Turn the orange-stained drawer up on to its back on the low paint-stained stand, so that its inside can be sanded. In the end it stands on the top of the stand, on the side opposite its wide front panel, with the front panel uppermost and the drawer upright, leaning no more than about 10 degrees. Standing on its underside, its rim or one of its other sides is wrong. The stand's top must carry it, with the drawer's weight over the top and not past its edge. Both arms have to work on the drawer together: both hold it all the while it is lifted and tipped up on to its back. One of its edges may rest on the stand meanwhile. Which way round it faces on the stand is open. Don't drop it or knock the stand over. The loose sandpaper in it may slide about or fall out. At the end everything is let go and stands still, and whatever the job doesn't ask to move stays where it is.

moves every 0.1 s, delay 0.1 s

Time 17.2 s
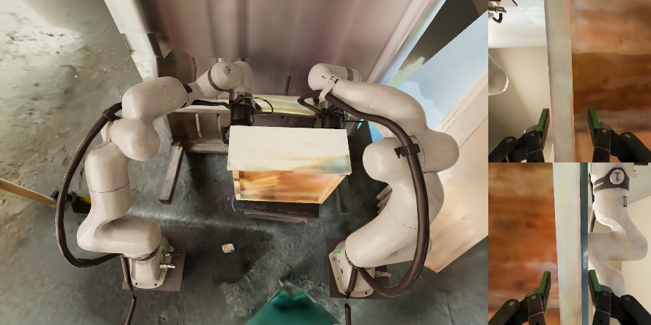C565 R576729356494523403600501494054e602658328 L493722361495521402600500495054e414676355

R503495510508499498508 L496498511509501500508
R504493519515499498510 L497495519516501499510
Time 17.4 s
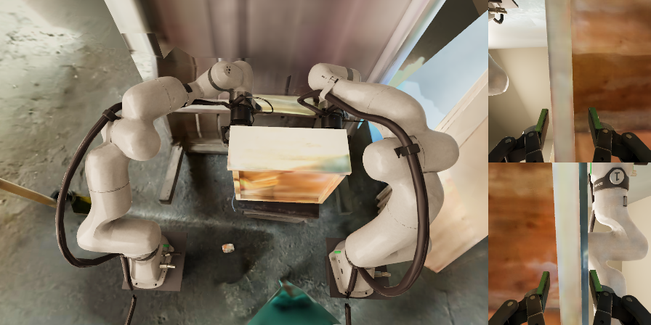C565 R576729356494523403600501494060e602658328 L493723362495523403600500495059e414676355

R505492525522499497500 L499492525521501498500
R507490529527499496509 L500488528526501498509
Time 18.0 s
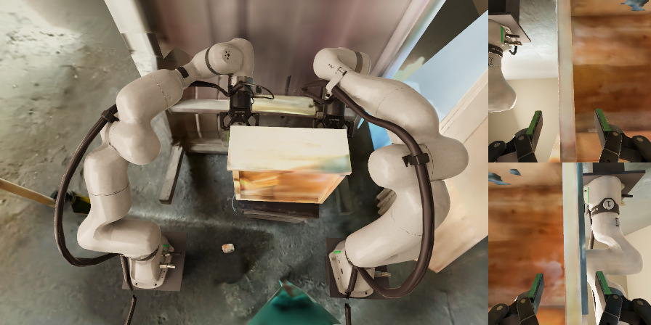C565 R576724367493550414600502493072e603654321 L493719372495550414600500494072e416672351

R507491522521498496507 L500491523520500498508
R506490520519498496500 L500490521519500498500
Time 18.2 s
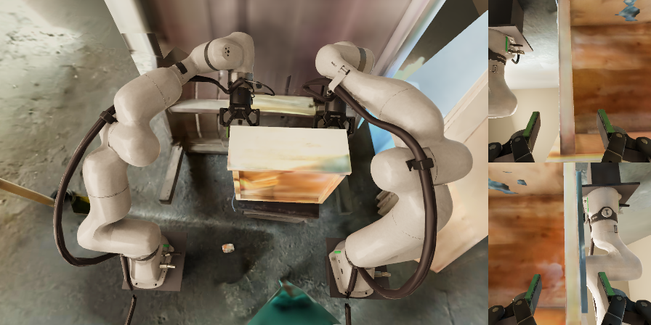C565 R576723371493558419600502493077e603652319 L493717375495558419600500494076e416670349

R505493513514498497500 L499493514513500499500
R505497507509498497500 L499497508508500500500
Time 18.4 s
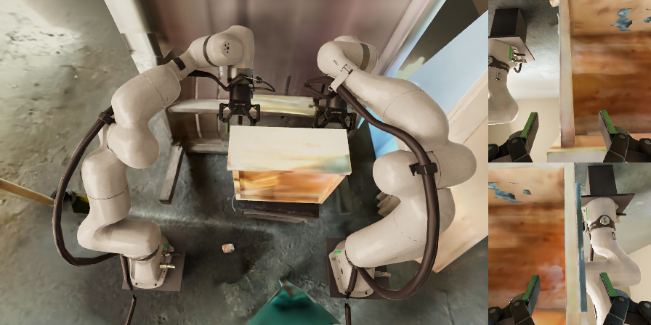C565 R576721373493564424600502493080e603651316 L493715378495565424600500494080e416668348

R505501503505498497500 L499501504504500500500
R505503502504498497500 L499504503
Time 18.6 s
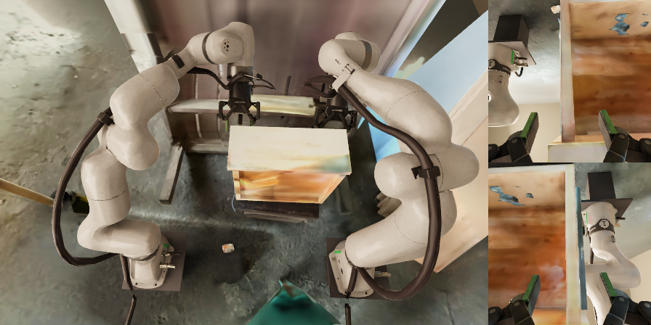C565 R576720374493567426600502493080e604650315 L493714379495567426600500494080e417667347

R505504501503498497500 L499504503
R504504501503498497500 L499503502
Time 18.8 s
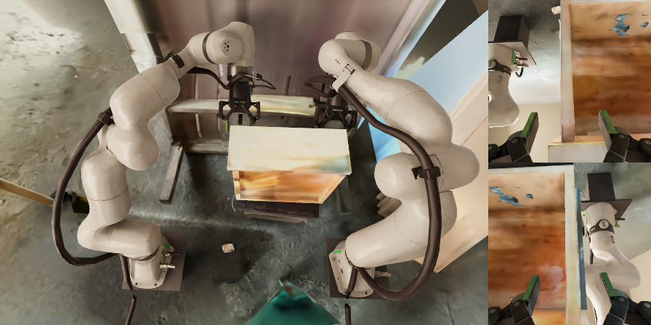C565 R576720374494567426600502493080e604650315 L493714379495567426600500494080e417667347

R504504501503498498500 L499503502
R504503501503498498500 L499503502
R504503501503499498500 L499503502
R504503500503498498500 L499503502
R504503500502498498500 L499502501
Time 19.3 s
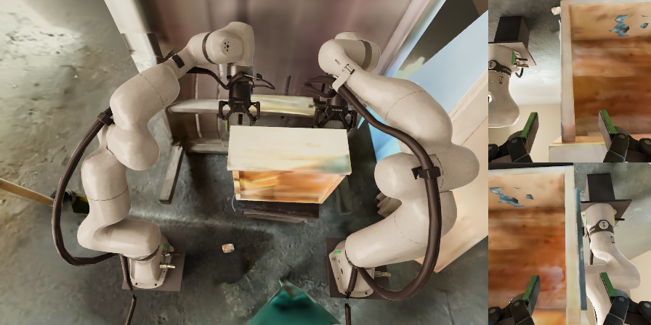C565 R576720375494567426600502493080e604650315 L493714380495568427600500494080e417667347

R504503500502498498500
R504503500502498498500
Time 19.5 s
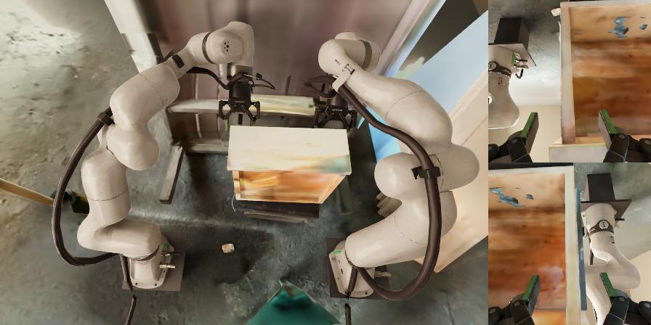C565 R576720375494568426600502493080e604650315 L493715380496568427600500494080e417667347

R504503500502498498500 L499501498
R504503500502498498500 L499501498
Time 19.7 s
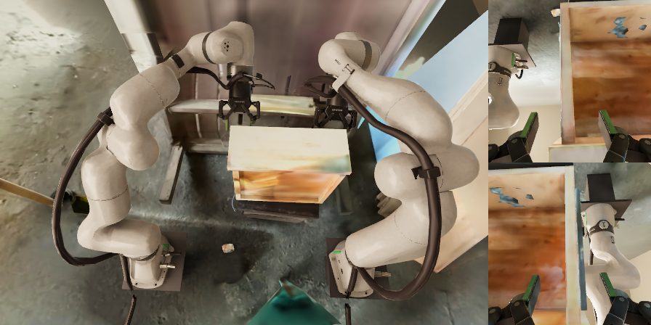C565 R577720375494568427600502493080e604650315 L493715380496568427600500494080e417667347

R504503500502499498500 L499501498
R503502500 L498501498
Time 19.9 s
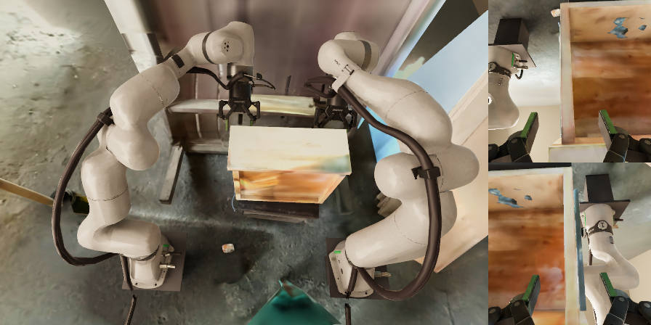C565 R577721375495568427600501494080e604650315 L493715380496569427600500494080e417667346

R502501499 L498501498
R502501499 L498501499
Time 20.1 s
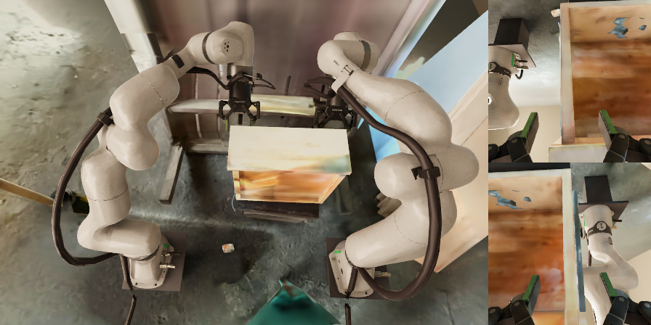C565 R577721375496568427600500494080e603650315 L493715380496569427600500494080e417667346

R501501498 L499501499
R501501498 L499501499
R501501498
R501501498 L499501498
R501501498 L499501498
R501500498
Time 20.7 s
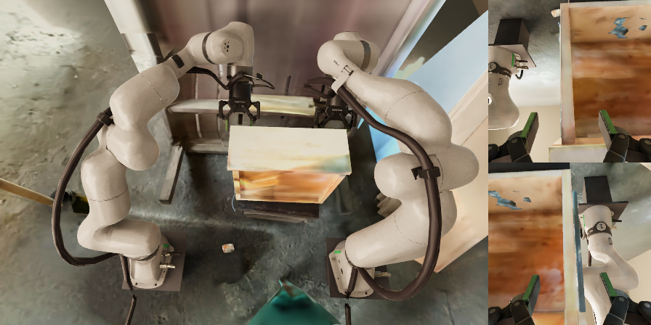C565 R577721375496569427600500494080e603650315 L493715380496569427600500494080e417667346

R501500498
hold
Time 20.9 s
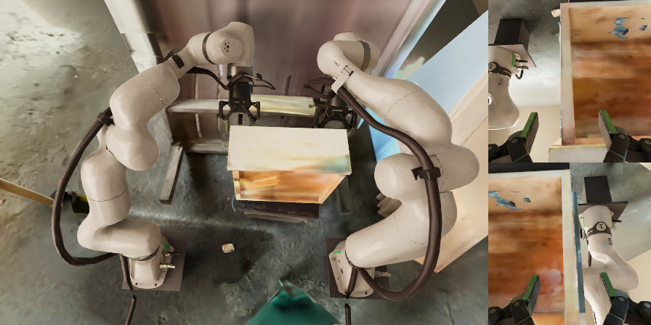C565 R577721375496569427600500494080e603650314 L493715380495569427600500494080e417667346

hold
hold
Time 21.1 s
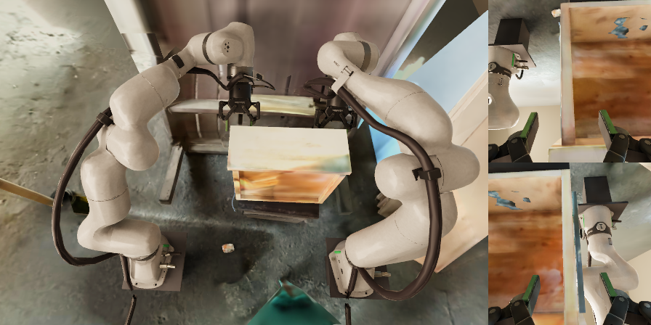C565 R577721375496569428600500494080e604650314 L493715380495569427600500494080e417667346

hold
hold
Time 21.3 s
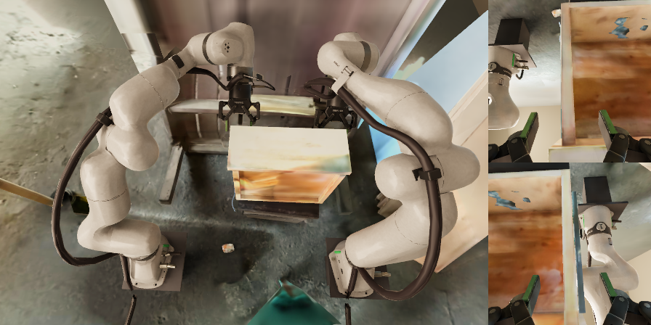C565 R577721375496569428600500494080e604650314 L493715380495569428600500494080e417667346

hold
hold
